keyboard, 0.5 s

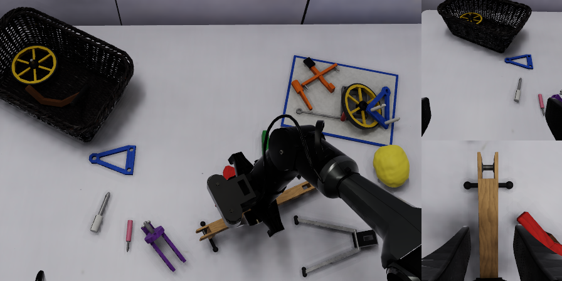R 45 854 244, -36 92 -16, -44 -2 90, 35. L -281 703 102, -3 51 86, 100 2 2, 100. Camera 931, 0 92 40, 100 0 0

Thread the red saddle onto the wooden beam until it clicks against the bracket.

R> a7 f16 s2 x1
